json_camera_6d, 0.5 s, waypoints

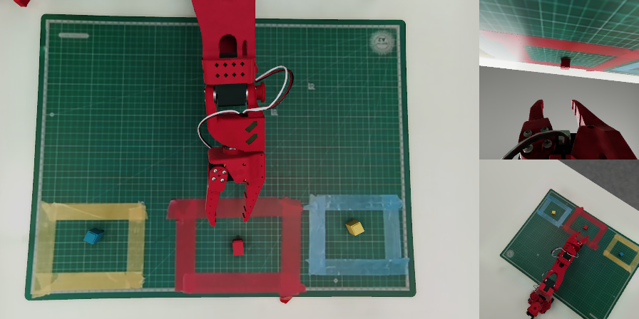R -11 73 338, 4 93 36, 99 -9 12, 34. Camera 420, 2 -6 -100
{"arm": {"position": [-0.011, 0.073, 0.338], "rotation": [-0.146, -0.348, 0.926, 0.988, -0.091, 0.121], "gripper": 0.034}}

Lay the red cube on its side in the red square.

{"done": true}
